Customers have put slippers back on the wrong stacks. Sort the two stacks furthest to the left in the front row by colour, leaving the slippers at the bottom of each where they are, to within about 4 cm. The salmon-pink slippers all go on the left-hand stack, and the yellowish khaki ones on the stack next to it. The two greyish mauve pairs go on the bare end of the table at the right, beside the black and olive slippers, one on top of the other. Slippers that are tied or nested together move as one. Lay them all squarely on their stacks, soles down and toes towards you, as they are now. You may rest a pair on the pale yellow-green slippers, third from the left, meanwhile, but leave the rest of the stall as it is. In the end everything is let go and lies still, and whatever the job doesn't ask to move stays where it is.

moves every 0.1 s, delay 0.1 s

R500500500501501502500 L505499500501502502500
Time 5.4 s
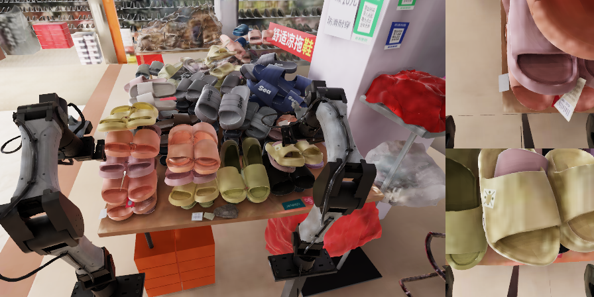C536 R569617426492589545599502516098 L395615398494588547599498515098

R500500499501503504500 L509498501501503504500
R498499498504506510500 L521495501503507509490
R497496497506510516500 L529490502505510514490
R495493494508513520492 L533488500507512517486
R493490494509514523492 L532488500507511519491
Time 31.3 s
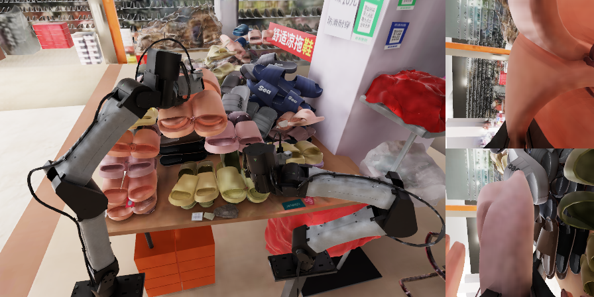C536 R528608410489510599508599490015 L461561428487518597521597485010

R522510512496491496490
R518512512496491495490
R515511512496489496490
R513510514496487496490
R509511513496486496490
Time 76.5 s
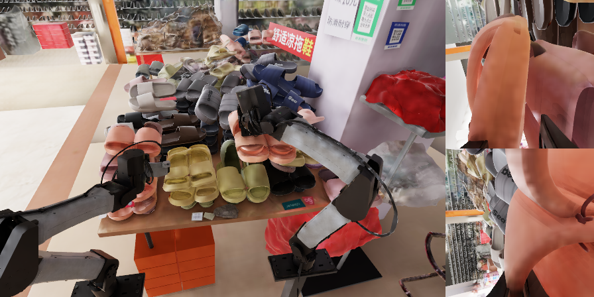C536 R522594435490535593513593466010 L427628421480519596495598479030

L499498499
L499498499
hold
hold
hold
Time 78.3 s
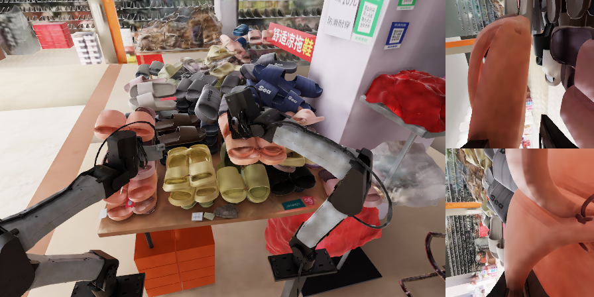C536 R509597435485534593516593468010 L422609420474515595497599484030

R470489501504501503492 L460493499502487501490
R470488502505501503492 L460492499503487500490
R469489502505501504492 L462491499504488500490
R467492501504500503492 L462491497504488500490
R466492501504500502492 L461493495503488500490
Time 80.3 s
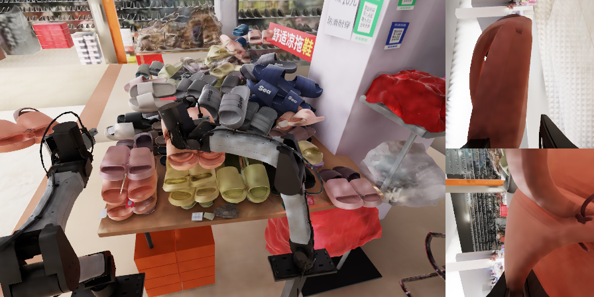C536 R460598436472518594508598484010 L364600405418506557503600494030

R495529499500500496492 L499506508498502499490
R497528498500500495492 L499506508498502499490
R498521498500500497492 L499507508498502499490
R499515498 L500507506498502499490
R499512497 L500504504
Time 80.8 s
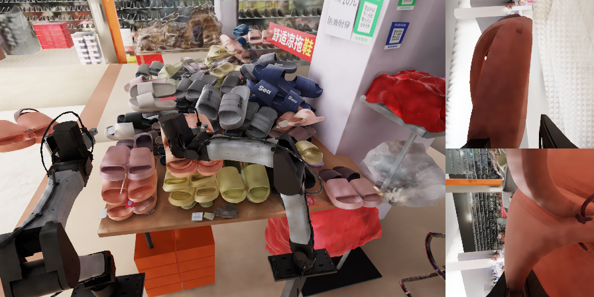C536 R459607436473519594511598483010 L364601406418507557503600492030

R499507497 L501503502
R499508497 L500502501
R499508497 L500502501
R499508497 L500502500
R500507497
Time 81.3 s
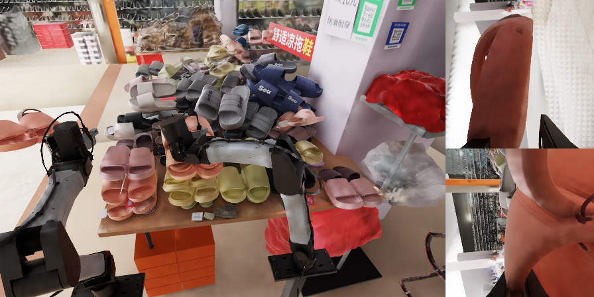C536 R459610436473519594511598483010 L364601407419508558504600492030

R500505497
R500503497
R500501497
R500500497500500499519
R500500497500500499519
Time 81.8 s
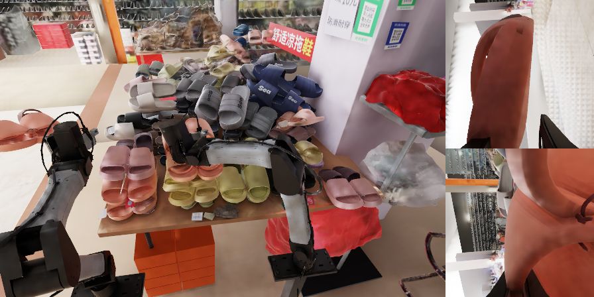C536 R459611436473519594511598483013 L364601407419508558504600492030

R499500497500500499514
R499500497
hold
hold
hold
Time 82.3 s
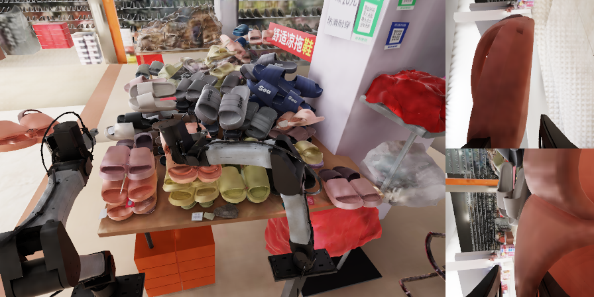C536 R459612435473519594512598484028 L364601407419508558504600492030

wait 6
R500501500
R500504500
R501505499
R501505497
R501505497
R502504498
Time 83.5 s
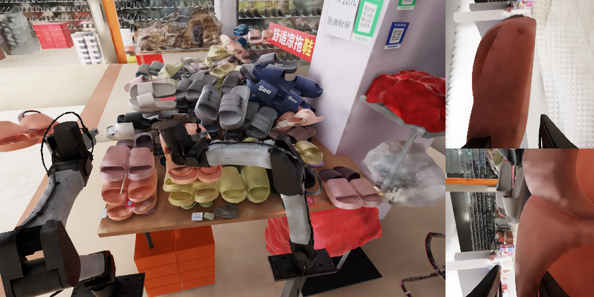C536 R458613435473520594512598483028 L364601407419508558504600492030

R502502500
R503502500
R503502500
R503502500
R503501500
R503500500
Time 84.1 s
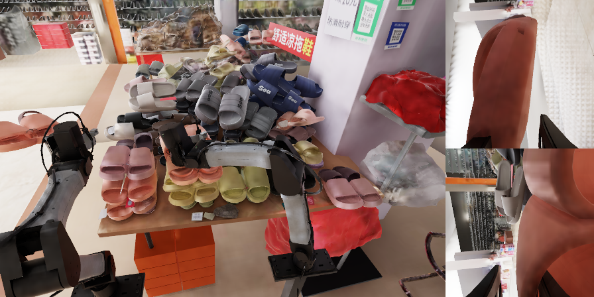C536 R458614434473520594512598483028 L364601407419508558504600492030

R502499500
R502498500
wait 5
R498503501
R497505501
R497506500
R496508500
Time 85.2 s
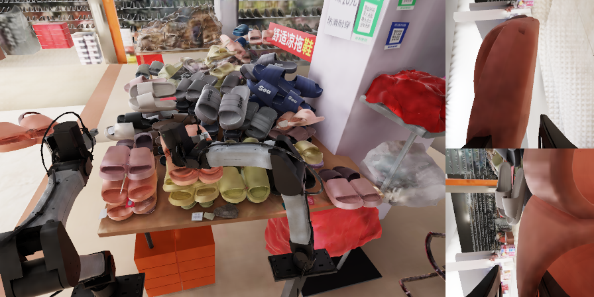C536 R459613434473519595511598484028 L364602407419508558504600492029

R494511500
R494511500
R494511500
R494511500
R494511500
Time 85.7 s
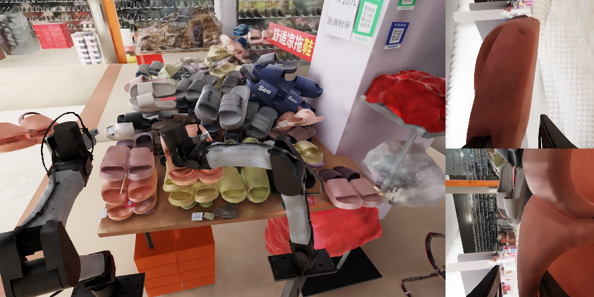C536 R459613434473518595510598484028 L364602407419508558504600492029

R494511500
R494511500
R494511500
R494511500
R495510501
R497507501
R499504501
R500502501
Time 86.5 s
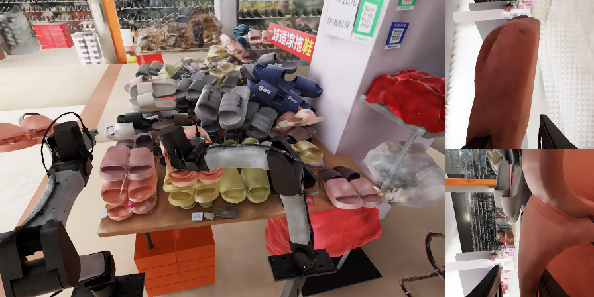C536 R458615434473519594511598484028 L364602407419508558504600492029

R500502501
R500502501
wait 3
R500504502497500499500
R499506503494500497500
R499506503492500497500
R496501504492500501500
R495499505492500503500
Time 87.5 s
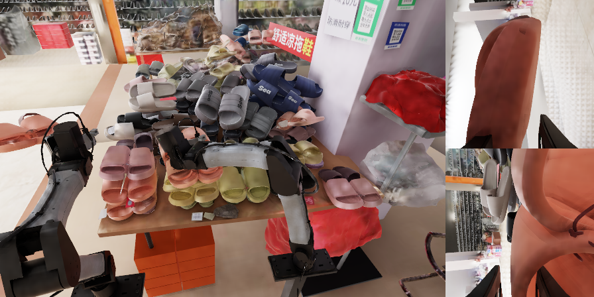C536 R458619434475528593520595477028 L364602407419508558504600492029

R495500506492500503500
R495500505494499504500
R495498503496499505500
R496498502498499504500
R496498502498499504500
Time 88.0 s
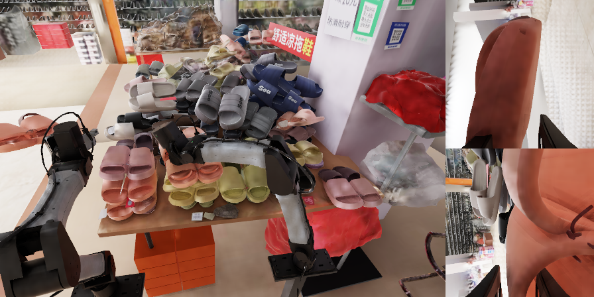C536 R458620435476533591520594471028 L364602407419508558504600492029

R496498502498499503500
R497498502
R498499502
hold
hold
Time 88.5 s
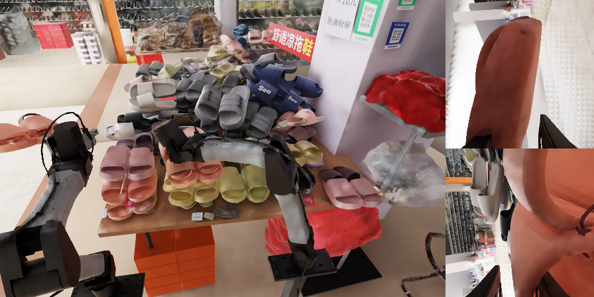C536 R457619435474534590517594470028 L364602407419508558504600492029

hold
hold
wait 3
R501500498500501500507
R502501497500501500507
R503499492
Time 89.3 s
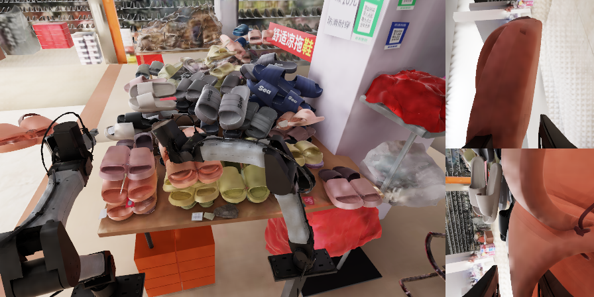C536 R457620435474535590518593469034 L364602407419508558504600492029

R505498487
R509495481
R511492474
R515484466
R519473462502501502500
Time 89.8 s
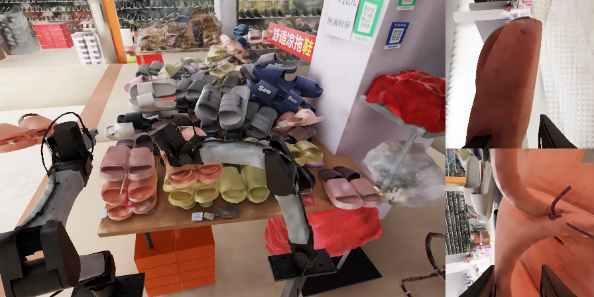C536 R457622430475537589521592468034 L364602407419508558504600492029

R510471459504500504500
R500475458506500505500
R498485467505500503500
R492491470505501503507
R486494472506501502507
